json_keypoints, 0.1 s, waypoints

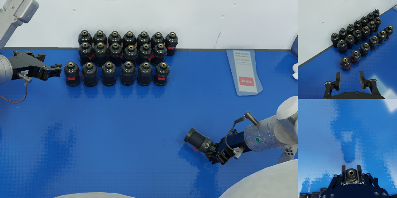R 300 -45 46, 23 30 -93, -74 67 3, 23. L 473 337 161, 64 -45 -62, -57 -82 0, 40. Camera 5 209 718, 55 -13 -83, -8 -99 11
{"right": {"points": [272.9, -80.7, 157.0, 316.2, -59.1, 45.1, 284.2, -30.3, 46.6]}, "left": {"points": [395.5, 391.4, 235.7, 455.6, 313.0, 161.3, 489.8, 362.0, 161.4]}}

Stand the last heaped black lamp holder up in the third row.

{"right": {"points": [300.2, -81.7, 179.2, 334.1, -42.0, 70.7, 322.5, -26.2, 74.7]}, "left": {"points": [395.2, 391.3, 234.9, 454.9, 311.9, 161.1, 489.9, 361.6, 160.9]}}
